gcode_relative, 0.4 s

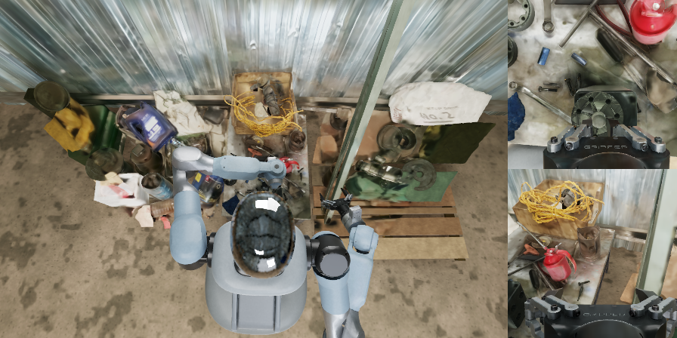R 294 -339 252, 79 20 -59, 26 -97 2, 104. L 317 -61 146, 0 0 -100, 7 -100 0, 21. Camera -26 18 1388, 35 1 -94, 3 -100 0

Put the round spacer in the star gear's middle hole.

T2 G91 G1 X-0.1 Y0.1 Z13.7 A0.0 B0.0 C0.0 S5.6
